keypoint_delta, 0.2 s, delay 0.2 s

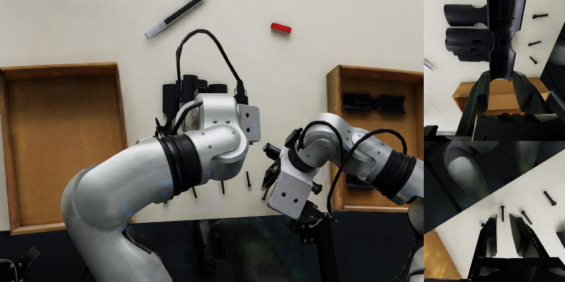R 278 826 37, -19 89 -41, -90 1 43, 18. L 125 756 113, 0 100 0, 5 0 -100, 32. Camera 847, 21 97 13, 98 -21 0

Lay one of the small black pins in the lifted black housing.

R498513496495501506505501501 L500500500500500510500500490
